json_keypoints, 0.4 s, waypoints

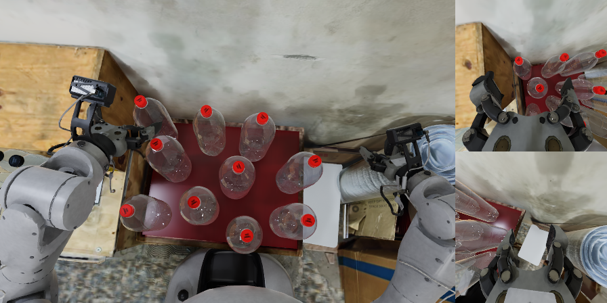R 453 -345 286, 75 26 -61, 31 -95 -3, 68. L 445 259 433, 78 -15 -61, -18 -98 1, 121. Camera 227 38 974, 27 1 -96, 5 -100 0
{"right": {"points": [363.4, -376.2, 360.0, 439.3, -303.4, 287.5, 466.4, -386.9, 285.3]}, "left": {"points": [351.4, 277.0, 505.9, 432.3, 189.4, 434.2, 458.0, 327.6, 432.3]}}

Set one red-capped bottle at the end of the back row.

{"right": {"points": [366.8, -377.4, 434.3, 433.6, -298.4, 361.0, 469.5, -371.6, 360.2]}, "left": {"points": [316.9, 342.3, 539.2, 389.3, 248.9, 465.9, 427.5, 384.2, 466.0]}}
